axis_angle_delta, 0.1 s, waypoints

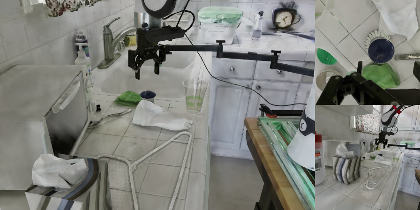R 508 -231 338, 2 0 -100, 76 65 1, 82. Camera 453 636 673, 2 -89 -46, -100 -2 0

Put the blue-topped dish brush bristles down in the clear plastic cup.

position: 0.4 -0.1 -0.9; rotation: -0.08 0.99 -0.13 1.1; gripper: 8.2
